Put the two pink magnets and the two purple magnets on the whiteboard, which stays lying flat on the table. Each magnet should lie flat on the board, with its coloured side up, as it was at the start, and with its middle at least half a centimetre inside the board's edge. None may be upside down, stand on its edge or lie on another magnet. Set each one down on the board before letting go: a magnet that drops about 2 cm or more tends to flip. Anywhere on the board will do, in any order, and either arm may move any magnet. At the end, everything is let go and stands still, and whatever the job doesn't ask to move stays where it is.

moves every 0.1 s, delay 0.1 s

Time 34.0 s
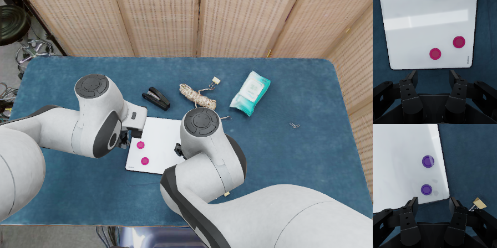C569 R508686289501600499594499467051e547548208 L451686312499600501484501401051e434548223

L501496492
L501496492
L501496492
L501496492
L501496493
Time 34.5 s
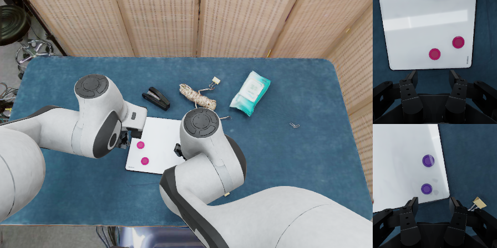C569 R508685289501600499594499467051e546548207 L451686312500600501484501401051e434548223

L501496495
L501497497
hold
hold
hold
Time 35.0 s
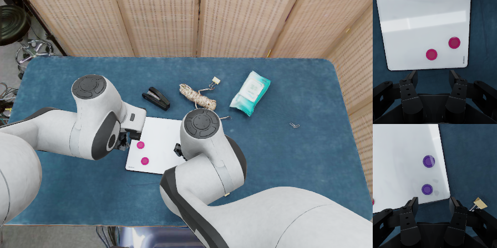C569 R508685289500600500594500467051e546548207 L451684310500600500483500401051e434547221

L500502501
L500502501
L500502502
L500502502
L500502502
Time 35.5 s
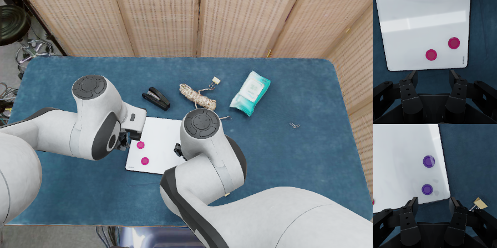C569 R508685289500600500594500467051e546548207 L451684310500600500483500402051e434547221

L500502502
L500501502
L500501502
L500502502
L500501502
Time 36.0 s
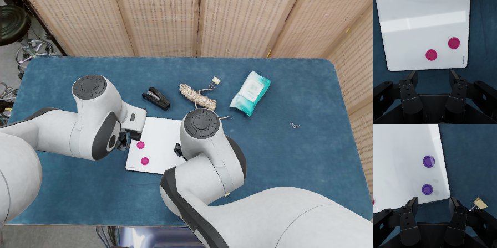C569 R508685289500600500594500467051e546548207 L452684310500600500483500402051e434547221

L500501502
L500501502
L500501502
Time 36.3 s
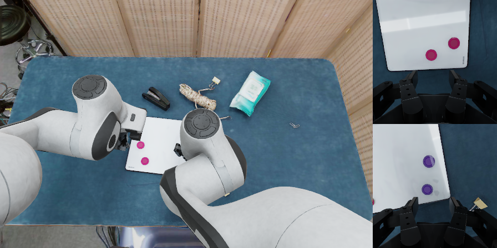C569 R508685289500600500594500467051e546548207 L452684310500600500483500402051e434547221

L500501502
L500501502
L499501502
L499501502
done
